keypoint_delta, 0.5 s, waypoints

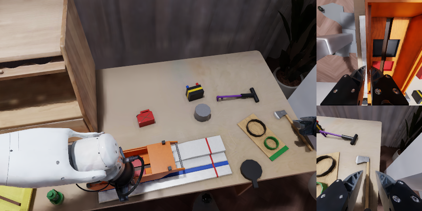R 534 775 433, -23 71 66, 95 1 33, 31. L -76 726 205, 25 97 7, -21 -1 98, 7. Camera 817, 0 84 55, 100 0 0

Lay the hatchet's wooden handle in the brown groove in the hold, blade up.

R500500500496500499504500501 L500512499501501492498501506
